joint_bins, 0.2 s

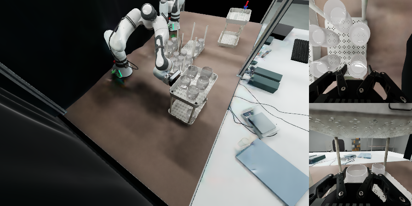R joints -112 -65 120 -125 -153 132 -139, 696 -536 123, 98 -15 -10, -15 -99 0, 68. L joints 59 -3 -138 -148 -4 149 10, 90 95 109, 0 0 -100, -100 -8 0, 76. Camera 854 -1148 861, -37 44 -82, 83 56 -7

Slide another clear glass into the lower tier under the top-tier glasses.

114 111 128 155 128 139 134 81 128 129 128 128 129 128 127 103
